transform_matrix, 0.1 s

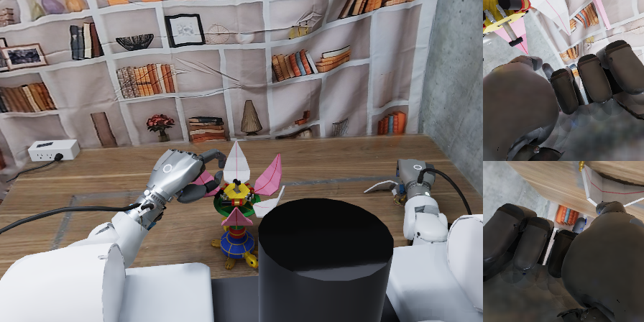R 654 -474 77, 58 -14 -80, -64 54 -55, 22, tips -31 -156 225, -28 -184 226, -7 -148 128, 12 -151 122, 32 -151 116. L 503 41 272, 51 -75 -43, 57 -7 82, 4, tips -35 160 224, -36 171 225, -12 147 136, 10 150 133, 29 151 125. Camera -204 71 813, 80 -8 -59, -10 -99 0
right matrix: -0.508 -0.637 0.580 0.654 -0.832 0.536 -0.139 -0.474 -0.222 -0.553 -0.803 0.077; gripper: 0.022; thumb: -0.031 -0.156 0.225; index: -0.028 -0.184 0.226; middle: -0.007 -0.148 0.128; ring: 0.012 -0.151 0.122; little: 0.032 -0.151 0.116
left matrix: 0.641 0.573 0.511 0.503 0.661 -0.075 -0.746 0.041 -0.390 0.816 -0.427 0.272; gripper: 0.004; thumb: -0.035 0.160 0.224; index: -0.036 0.171 0.225; middle: -0.012 0.147 0.136; ring: 0.010 0.150 0.133; little: 0.029 0.151 0.125

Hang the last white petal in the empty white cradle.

right matrix: -0.502 -0.645 0.577 0.662 -0.835 0.535 -0.128 -0.478 -0.226 -0.546 -0.807 0.063; gripper: 0.024; index: -0.027 -0.183 0.226
left matrix: 0.641 0.573 0.511 0.503 0.662 -0.076 -0.745 0.042 -0.388 0.816 -0.428 0.272; index: -0.036 0.172 0.225; ring: 0.010 0.149 0.133
